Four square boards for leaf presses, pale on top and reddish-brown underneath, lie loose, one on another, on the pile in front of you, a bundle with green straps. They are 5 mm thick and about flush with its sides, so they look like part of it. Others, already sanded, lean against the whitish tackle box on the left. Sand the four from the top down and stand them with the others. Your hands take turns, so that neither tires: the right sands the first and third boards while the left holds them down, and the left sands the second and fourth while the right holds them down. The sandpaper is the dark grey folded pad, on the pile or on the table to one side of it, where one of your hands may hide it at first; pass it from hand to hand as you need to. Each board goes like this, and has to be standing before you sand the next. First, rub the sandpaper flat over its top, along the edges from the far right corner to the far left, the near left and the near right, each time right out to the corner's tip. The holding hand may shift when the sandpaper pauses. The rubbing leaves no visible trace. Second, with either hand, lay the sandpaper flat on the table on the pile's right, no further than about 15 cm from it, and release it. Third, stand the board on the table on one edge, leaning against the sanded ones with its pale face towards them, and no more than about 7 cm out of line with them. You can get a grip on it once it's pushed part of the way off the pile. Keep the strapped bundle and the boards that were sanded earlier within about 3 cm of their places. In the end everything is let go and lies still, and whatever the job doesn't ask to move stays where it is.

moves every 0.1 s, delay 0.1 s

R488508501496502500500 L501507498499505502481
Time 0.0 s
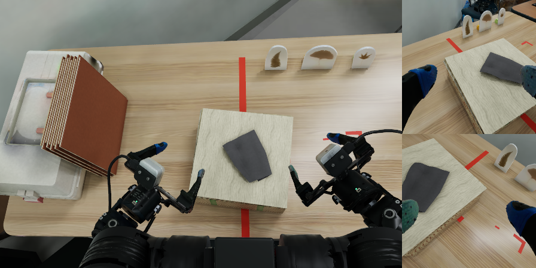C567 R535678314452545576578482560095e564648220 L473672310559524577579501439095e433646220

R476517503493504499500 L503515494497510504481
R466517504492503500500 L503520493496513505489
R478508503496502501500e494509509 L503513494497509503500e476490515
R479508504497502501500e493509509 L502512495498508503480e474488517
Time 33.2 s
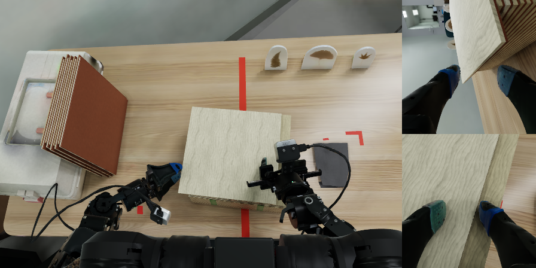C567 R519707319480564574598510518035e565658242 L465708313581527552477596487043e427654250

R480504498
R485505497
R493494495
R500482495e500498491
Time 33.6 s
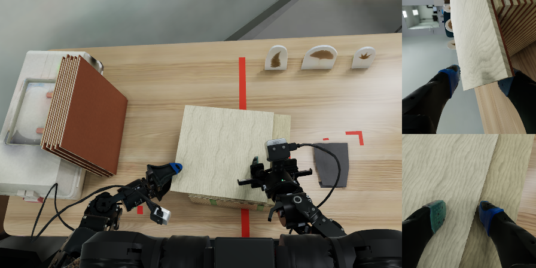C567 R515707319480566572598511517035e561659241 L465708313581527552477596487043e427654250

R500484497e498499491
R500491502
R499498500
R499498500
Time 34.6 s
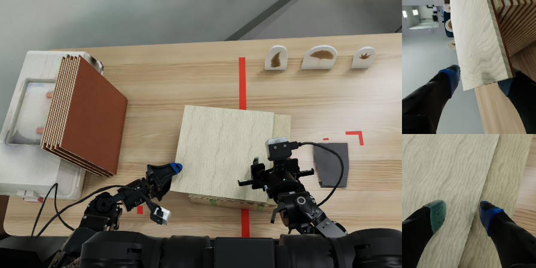C567 R515703318479567571598512518035e562658239 L465708313581527552477596487043e427654250

R530496498501502497515 L501500504
R539497497500503496508 L501500506500501500500
R524498497 L500500505
R524497498500501498516e506492488 L499501502
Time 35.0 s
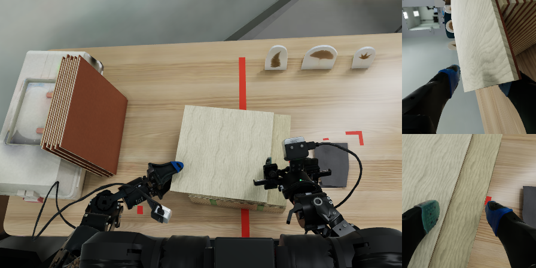C567 R527702318484567573599507515049e567655236 L466708315582526551477597488043e428654251

R530497496500502498516e508489486 Le506504496
R539497496500504496508 Le507505496
R524498497 L498500502
R524502497500501498514 L498501501500499501460
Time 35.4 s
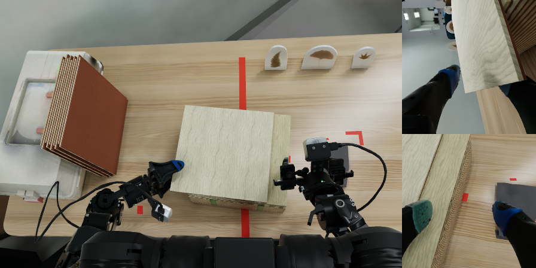C567 R538700317489567573599503512064e571651233 L466708314582526550477597488043e429655250

R530507496500501498514 L499501500500500501460
R536508496500502496508 L499500500500500500471
R530519496499502497509 L499499500501500500491
R526528496499502497509 L499500500500500500492
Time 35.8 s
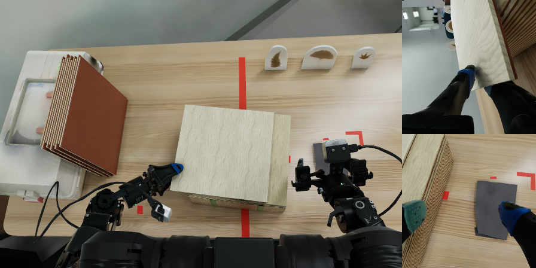C567 R549702317491565575599501511081e574648231 L466708315582526551477596488008e429656250

R526534495498503497505 L500500500500500500492e507505496
R524534497498503498509 L500500500500500500492e508505496
R522533499499502498509
R521534498499502498505
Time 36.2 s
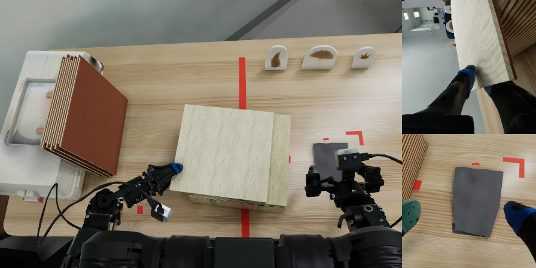C567 R558715315495566575600498508094e573649232 L466708315582526551477596488008e431656250

R514524497
R506511498 L501486500504500493492
R501502500 L500471501508500486492
R499501501 L500467500507497485493
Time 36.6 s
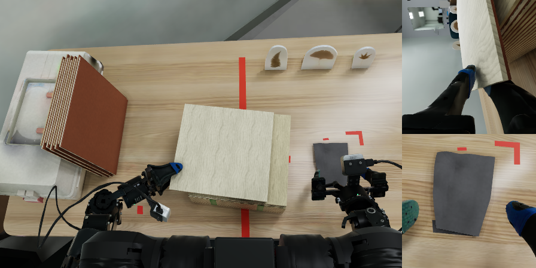C567 R562721315497567574600497507094e571651233 L466702315584516551486599492006e431657248

L499470500503495487495e507503484
L500470501498492487500e506501477
L500469505494488487500
L499472503491488488496
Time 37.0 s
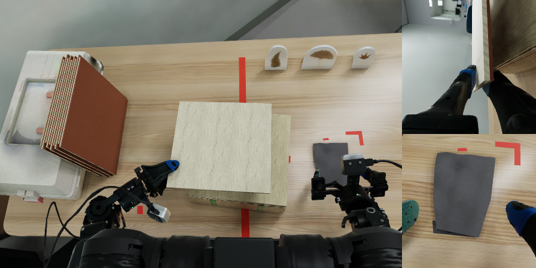C567 R562721315497567574600497507094e571651234 L466693315579505561505599485005e432656241

L499474501491489489496
L495476502491489490496
L493476503492489490496
L490479503492489490496
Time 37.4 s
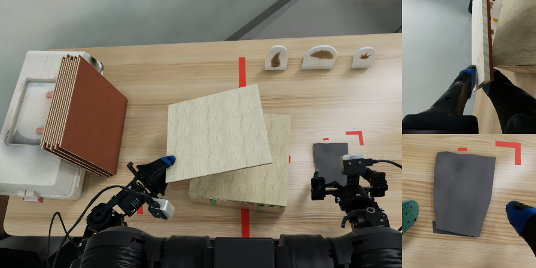C567 R562721315497567574600497507094e571651234 L464687315569507572522593470005e431653232

L488481502491488489496
L485484503491488489496
L484484503491489490496
L483485504491489490496
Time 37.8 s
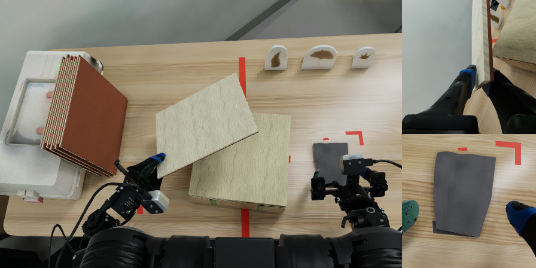C567 R562721315497567574600497507094e571651234 L459683315557512581541581459005e431649226

L483485503492489490496
L483485503492488489496
L483485503492488489496
L483485504492489490496
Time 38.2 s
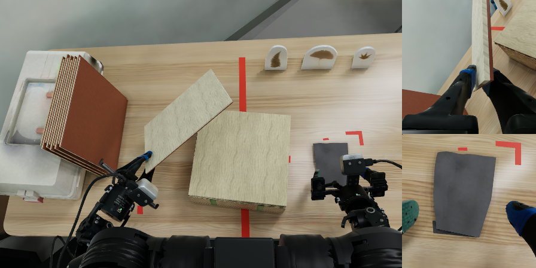C567 R562721315497567574600497507094e571651234 L452681316545519587560566455005e432647222

L483485504492489490496
L483486504492488490496
L483487504492488490496
L483487504492488490496
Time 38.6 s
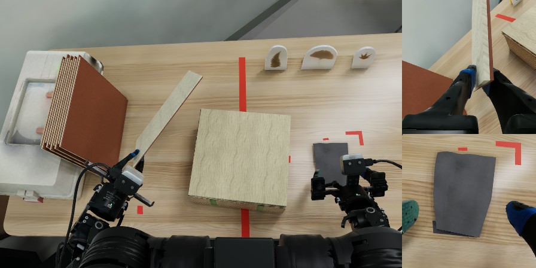C567 R562721315497567574600497507094e571651234 L445679316533530589576548456005e433646219

L483488504492488490496
L483489505492489491496
L483490505492489491496
L483489506493488491496
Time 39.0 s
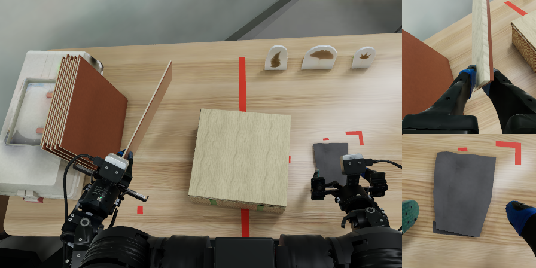C567 R562721315497567574600497507094e571651234 L439679317523543587588528463005e434646219

L484489506493488491496
L483490506493488490496e492499506
L481491506493488491496e490499508
L487490506497493496496
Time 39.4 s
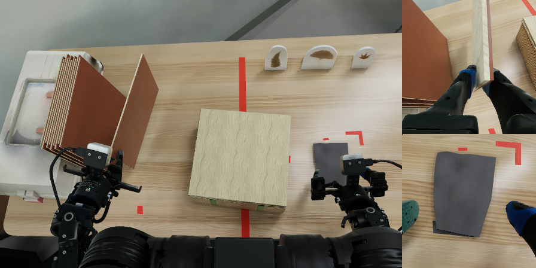C567 R562721315497567574600497507094e571651234 L433679317517554582596508475005e432646221

L490490506498493497496
L489491506497492495496
L487491506497492495496
L490491506500495497496
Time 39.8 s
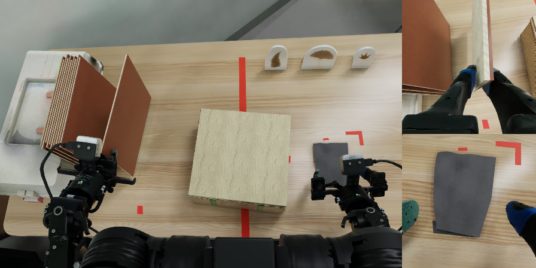C567 R562721315497567574600497507094e571651234 L431679318514561578599499483005e430647223

L490492505500495498496
L489493505498494497496
L487493505498493497496
L487493506498493496496
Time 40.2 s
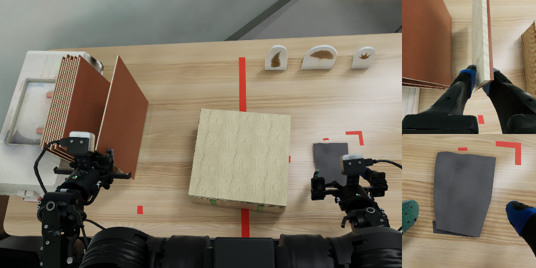C567 R562721315497567574600497507094e571651234 L428679318513565575599493489005e429647225

L490493505500495498496
L493492505503497500496
L495492504503498501496
L495492504503498501496
